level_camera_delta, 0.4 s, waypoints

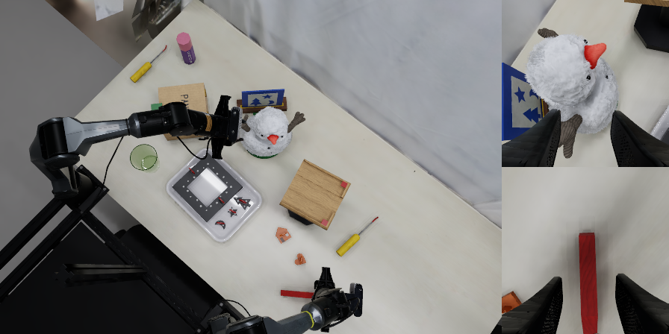R 200 1204 -80, 2 100 0, -7 0 -100, 41. L -31 1048 363, 62 77 15, -15 30 -94, 40. Camera 1273, 0 97 24, 100 0 0

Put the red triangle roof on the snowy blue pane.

R497501498500502502499 L477494416514517492499
